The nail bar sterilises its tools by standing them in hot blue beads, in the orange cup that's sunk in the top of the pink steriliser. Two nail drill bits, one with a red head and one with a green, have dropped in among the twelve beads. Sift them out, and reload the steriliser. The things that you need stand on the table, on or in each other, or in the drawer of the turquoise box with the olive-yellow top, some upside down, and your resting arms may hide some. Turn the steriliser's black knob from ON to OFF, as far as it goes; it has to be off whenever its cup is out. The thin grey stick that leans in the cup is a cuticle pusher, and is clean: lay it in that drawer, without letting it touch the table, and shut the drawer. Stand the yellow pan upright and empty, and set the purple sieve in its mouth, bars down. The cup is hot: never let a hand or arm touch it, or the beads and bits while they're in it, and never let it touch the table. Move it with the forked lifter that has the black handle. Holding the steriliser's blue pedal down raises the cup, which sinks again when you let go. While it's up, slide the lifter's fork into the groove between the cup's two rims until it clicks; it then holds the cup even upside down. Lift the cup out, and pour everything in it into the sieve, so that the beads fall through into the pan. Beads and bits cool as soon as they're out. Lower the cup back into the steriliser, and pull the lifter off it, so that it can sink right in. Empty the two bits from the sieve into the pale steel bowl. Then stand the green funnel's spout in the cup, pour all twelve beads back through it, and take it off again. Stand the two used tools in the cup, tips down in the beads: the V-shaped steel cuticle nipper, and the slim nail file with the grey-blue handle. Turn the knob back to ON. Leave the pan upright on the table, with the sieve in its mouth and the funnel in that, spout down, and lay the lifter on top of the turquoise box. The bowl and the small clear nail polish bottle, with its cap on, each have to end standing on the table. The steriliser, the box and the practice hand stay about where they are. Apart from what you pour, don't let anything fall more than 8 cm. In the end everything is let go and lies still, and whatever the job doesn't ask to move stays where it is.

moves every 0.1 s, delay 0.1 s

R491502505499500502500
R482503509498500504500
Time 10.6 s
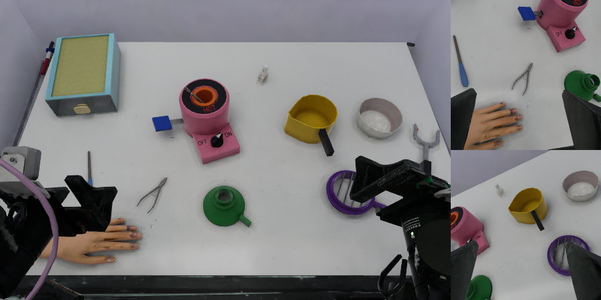C560 R564617312511513599592537485093 L441631309518534592596474491093

R472510517496500502490
R465514523494501502490
R463514525494501502493
R461514525493501503492
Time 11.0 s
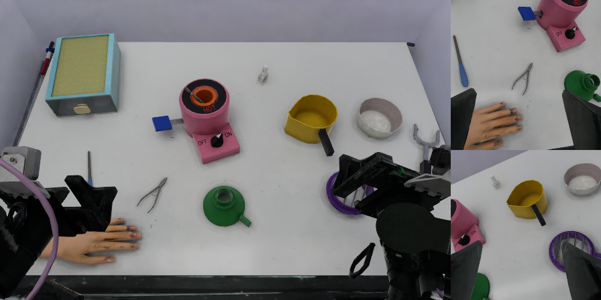C560 R558622316513519597593531481084 L441631309518534592596474491093

R460510525494500504492
R460505526494501506494
R469498521498501508500
R469498521497501508492
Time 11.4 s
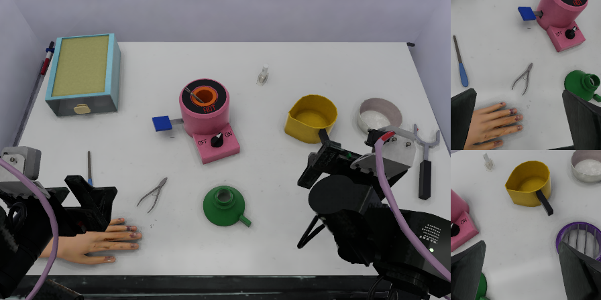C560 R549630322515529594595521478077 L441631309518534592596474491093

R467501522496501507492
R462501527495502506494
R470500521496502506500
R471505521495502505492
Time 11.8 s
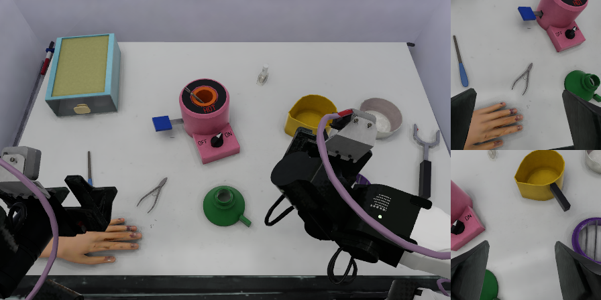C560 R538636329517538591595517475069 L441631309518534592596474491093

R471503521494502505492
R465504526493503504494
R473505519494502502500
R476509517492502501492
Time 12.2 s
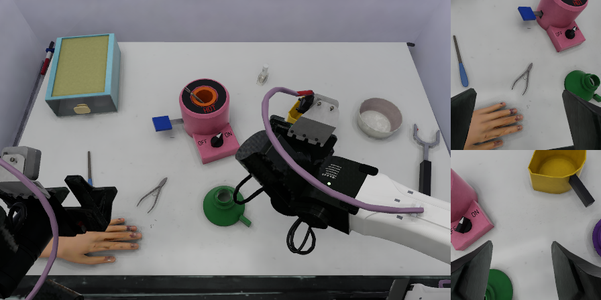C560 R529640336518546587595515472061 L441631309518534592596474491093

R476508518491503501492
R468508524490504501494
R466512526490504500492
R467513524490504500492
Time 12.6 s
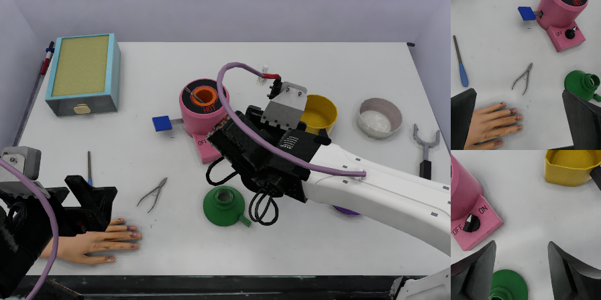C560 R520645342521554582595510470052 L441631309518534592596474491093

R469510524490504500494
R477505519493504501500
R478506518493504501492
R480507517493504500492
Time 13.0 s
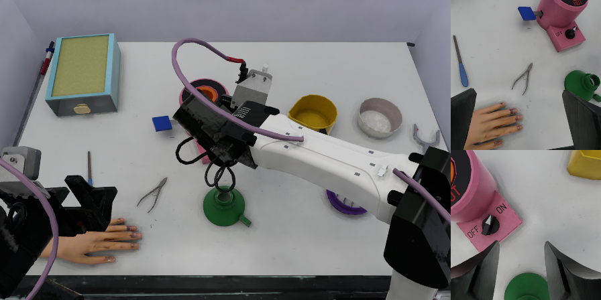C560 R509650350523562575594506467045 L441631309518534592596474491093

R477505519493505500494
R481507517493504500500
R489505511494504499500
R494502507495504499500
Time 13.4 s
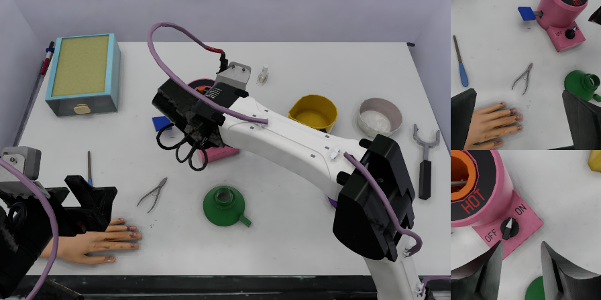C560 R500654356525567570593503464038 L441631309518534592596474491093

R495499507497504500500
R495498507498503500500
R497499506498503500500
R497499506498503500500
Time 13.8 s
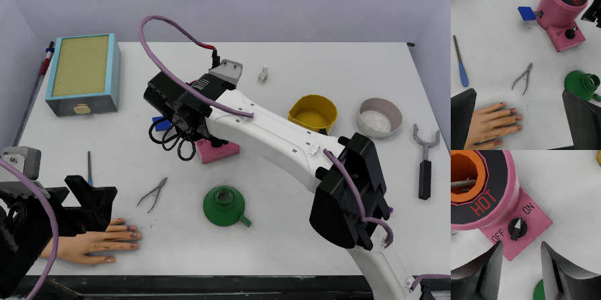C560 R497655358526570567593501463038 L441631309518534592596474491093

R497499507499503500500
R497498507
R499498506499503500500
R501497504
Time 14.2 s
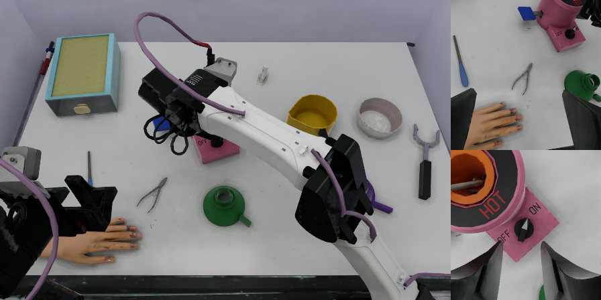C560 R494656359527571565592500462038 L441631309518534592596474491093

R503496503
R505496501
R504495502
R503494503
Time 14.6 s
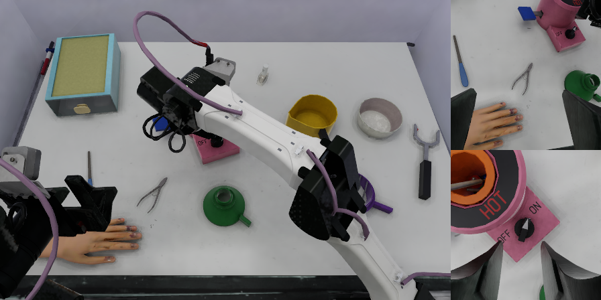C560 R494657359528572564592499461038 L441631309518534592596474491093

R502495503
R501495503
R501498502
hold
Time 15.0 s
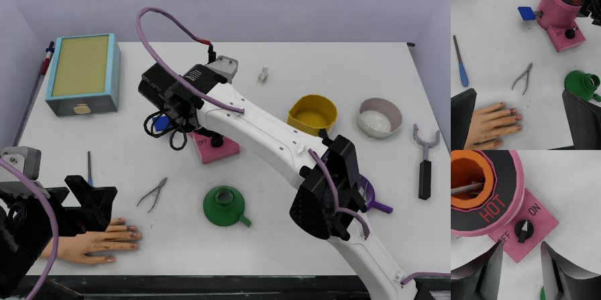C560 R495655360528572564592500460038 L441631309518534592596474491093

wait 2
R500508501
R500516502
R501525502
R500525503
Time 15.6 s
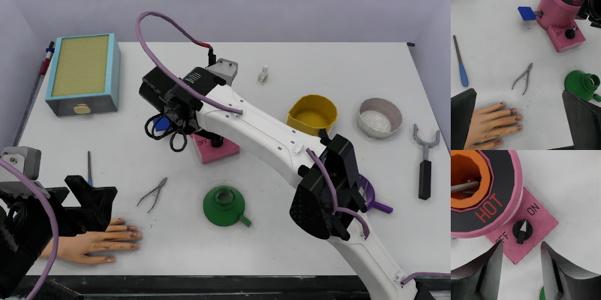C560 R495657360529572563591499460038 L441631309518534592596474491093

R497518504504500503500
R495505506505500505500
R494499507506500505500
R493494506506500506500
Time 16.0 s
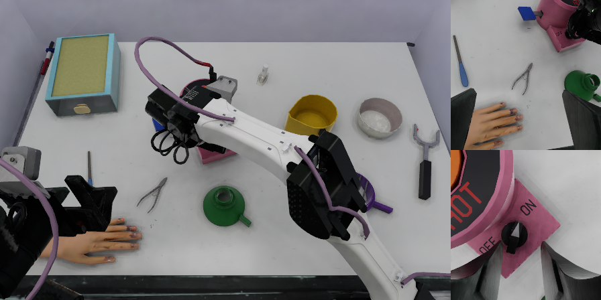C560 R497670359532573561591494460038 L441631309518534592596474491093

R495494505505500505500
R497494504505500504500
R496492504505500504500
R497493504505500504500
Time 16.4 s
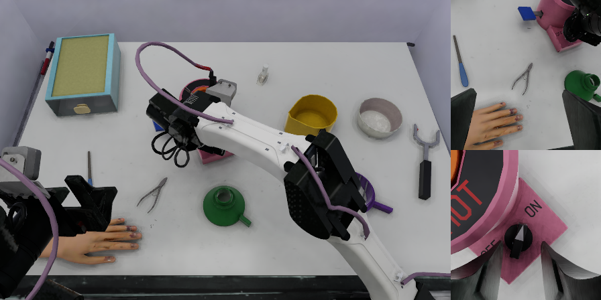C560 R496673359531572562591496460038 L441631309518534592596474491093

R497492504504500504500
R497492503504500503500
R497490503504500503500
R498490502504500503500
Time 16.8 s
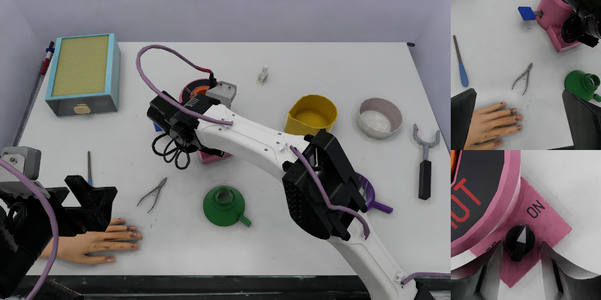C560 R496674360530572562591497460038 L441631309518534592596474491093

R499490502503500502500
R499490501503500502500
R499489501503500502500
R499489501503500502500
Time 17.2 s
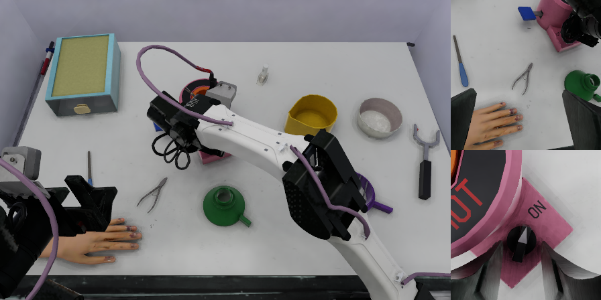C560 R496674360530572563591498459038 L441631309518534592596474491093

R499489501503500502500
R499490501503500502500
R499490502
R499492502
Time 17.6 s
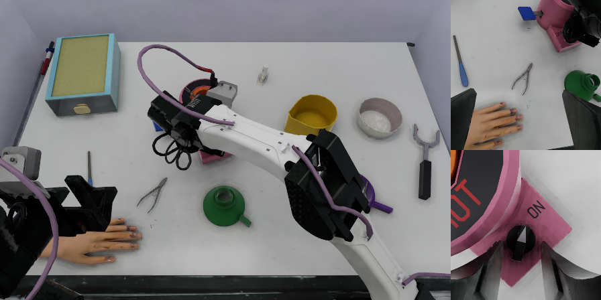C560 R496673360529572563591499459038 L441631309518534592596474491093

R499496501
hold
R500502500
R500502499
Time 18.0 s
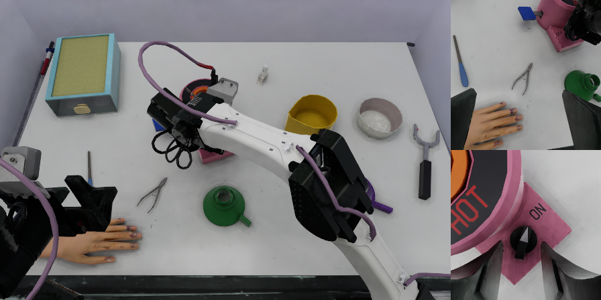C560 R495671360528571565591501459038 L441631309518534592596474491093

R500502499
R500502499
R500502499
R500502499
R500502499
R500502499
R500502499
R500502499
R500502500
R501502500
R501502500
R500502500499500499470
R500502499499500499470
R500502500499500499480
R499502500
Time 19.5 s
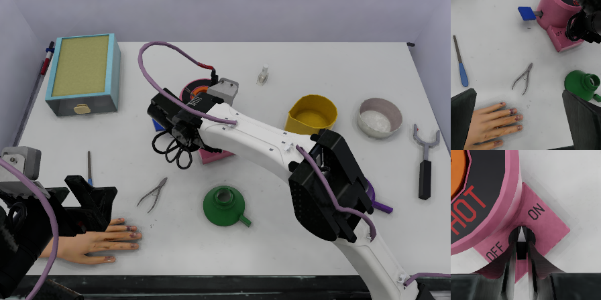C560 R496671360528571565591501459010 L441631309518534592596474491093

R499502500
R499502500
hold
hold
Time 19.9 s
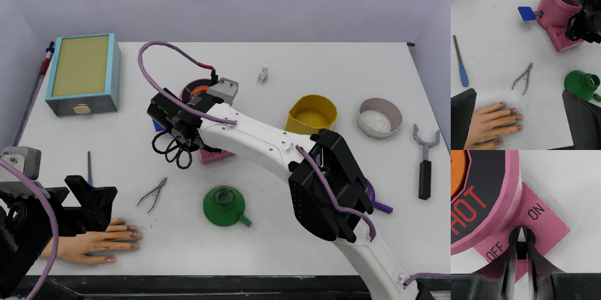C560 R496671360529571565591500459010 L441631309518534592596474491093

R493500504501496501500
R488499507502491503500
R488499507502491503500
R488499507502487503500
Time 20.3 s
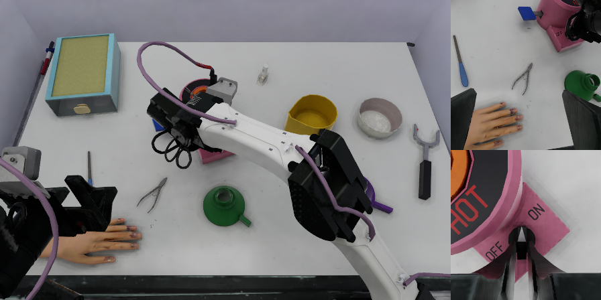C560 R496671360528571565592499461010 L441631309518534592596474491093

R487499507502483504500
R487499506502479505500
R488499506502477506500
R488499505501475506500
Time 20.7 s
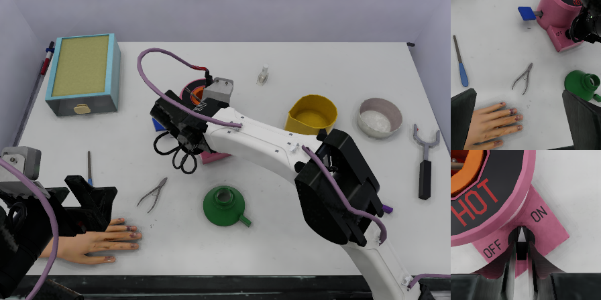C560 R496671360521569569596497474010 L441631309518534592596474491093

R488499505500474505500
R488499504499474505500
R489499504499473504500
R489500503500473504500
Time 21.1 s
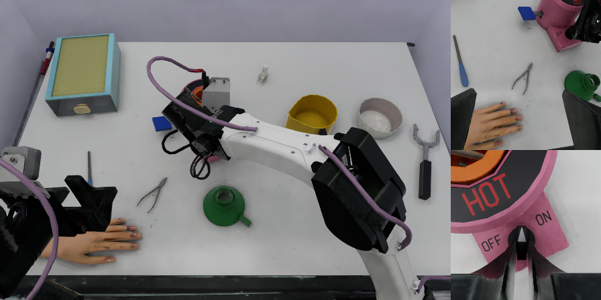C560 R495671361507570571600497493010 L441631309518534592596474491093

R490500502500472504500
R491501502499473504500
R492501500499472503500
R493502499498473501500
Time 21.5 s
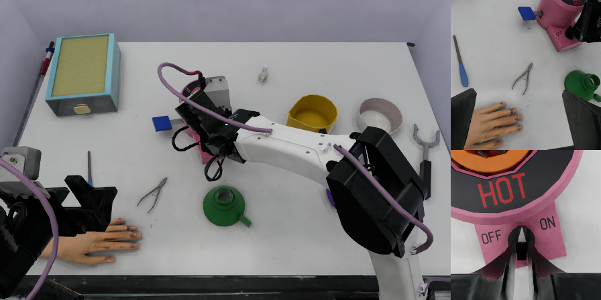C560 R495671361494571571599497512010 L441631309518534592596474491093

R495503499498473500500
R496504498497473499500
R496504497497473498500
R497504497497473497500
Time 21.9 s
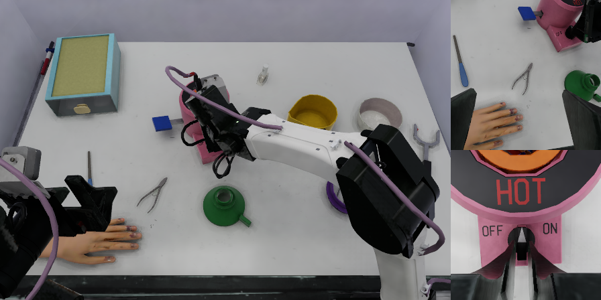C560 R495672361480573565594495534011 L441631309518534592596474491093

R498504496497473496500
R498504496497474494500
R499504496497474493500
R499503496497474492500
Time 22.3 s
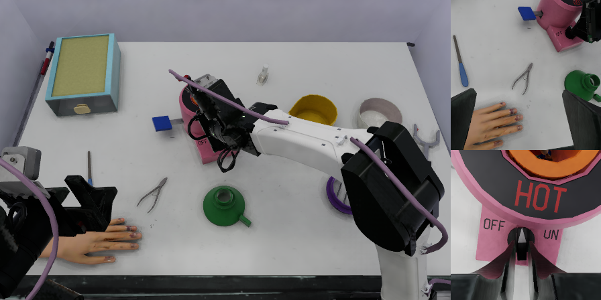C560 R495672361472575559586493551011 L441631309518534592596474491093

R499503496497474491500
R499503496497474491500
R500503496498474491500
R500502496498475491500
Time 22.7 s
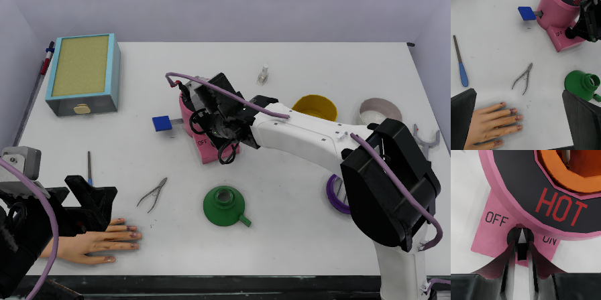C560 R494672360466579550572487568011 L441631309518534592596474491093

R500502497499475491500
R500501497499475490500
R500501497500475491500
R500501497501475491500
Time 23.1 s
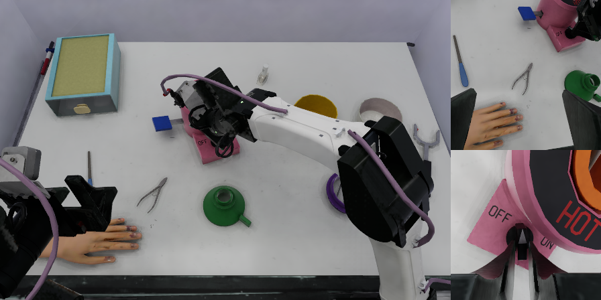C560 R494672360464583543556482581012 L441631309518534592596474491093

R500500498501475492500
R499500498502474492500
R499499498502474492506
R499499498502475493500
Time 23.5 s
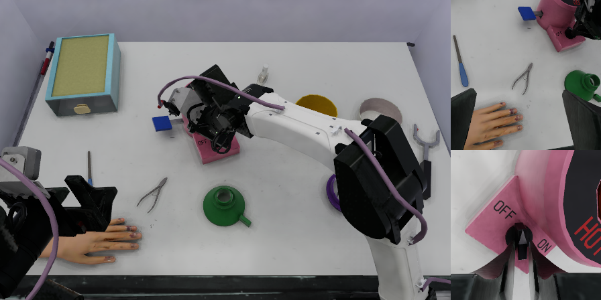C560 R494672360464586537537477590012 L441631309518534592596474491093

R499499499502477494500
R499499499502481496500
R499498500502485498500
R499498500501489499500
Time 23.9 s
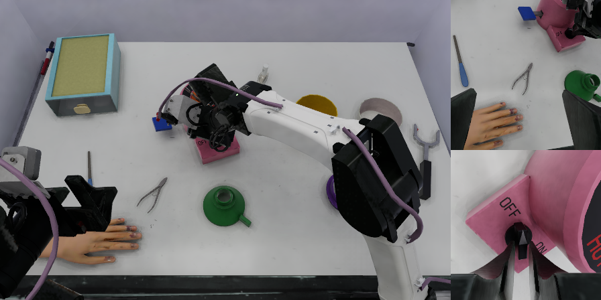C560 R494672360463587532519473594012 L441631309518534592596474491093

R499498500500492500500
R499498500500494501500
R499498500500495501500
R499498501500495501500
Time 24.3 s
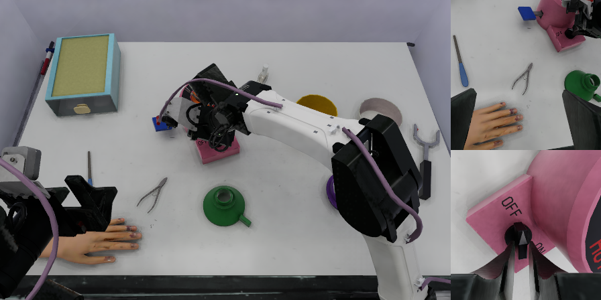C560 R494672360463588531515472595012 L441631309518534592596474491093

R499498501500495501500
R499498501500496501500
R499498501
R499498501
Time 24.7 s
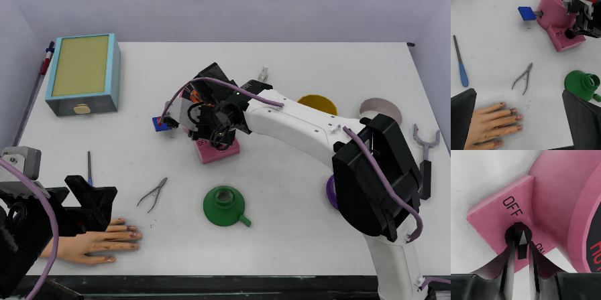C560 R494672360462588530512473596012 L441631309518534592596474491093

R499498501
R499498501
R499498501
R499498501
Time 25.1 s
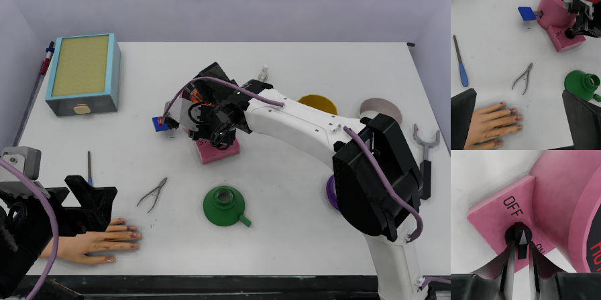C560 R494672360462588529511473596013 L441631309518534592596474491093

R499498501
R499498501
R499498501
R499498501
R499498501
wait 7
R499497501501501501514 L499495510503499501500
R499495501501501501507 L497490520507497501500
R500492499500501501507 L491495532506494503495
R501489498 L485502540504492505495
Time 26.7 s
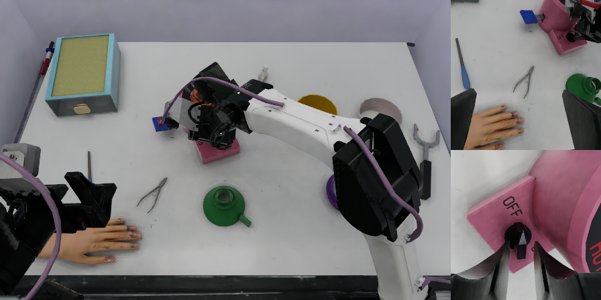C560 R493672360461587529510473596022 L440631311515533593596475493093

R502487496 L483508543502492506500
R504483493 L483510543502493506495
R507478490 L484509543502495506495
R508473488 L483507543503496505500
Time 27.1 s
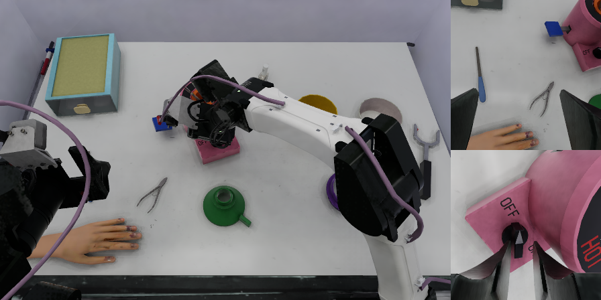C560 R493670360461587530510472595021 L434636323503537593598481505086

R507476489 L487502534504497504500
R507478489 L486504533503498504495
R507482489 L486506533502499505495
R508484487497501498500 L481508538501498505500
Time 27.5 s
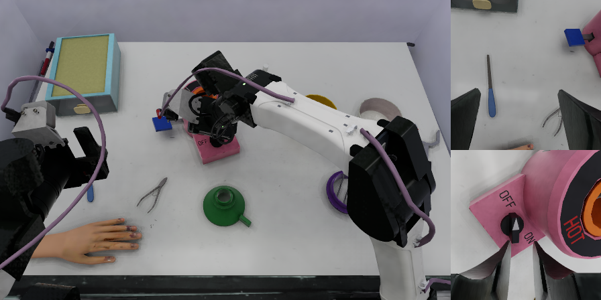C560 R494663359460586531511471595021 L429641333496541591598486511082

R507486488498501498500 L485505532502499504500
R506489489 L486504533501501504495
R505492491 L485498536503501504495
R504495491 L481497542503501505500
